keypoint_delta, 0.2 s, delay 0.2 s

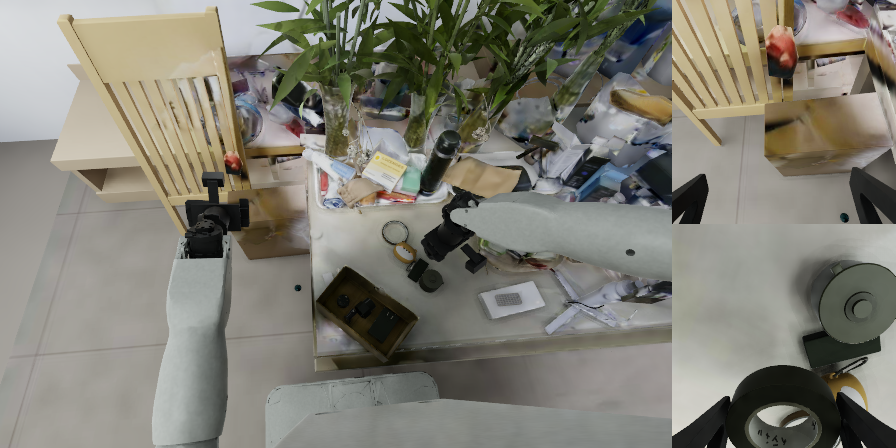R 276 813 334, 0 100 0, -82 0 -58, 64. L -276 713 409, -15 62 77, 99 14 8, 89. Base. Head -6 63. Camera 1324, 0 90 45, 100 -1 0

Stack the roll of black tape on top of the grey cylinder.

R498495488495498500505500509 L500500500500501500500500500 B500500500
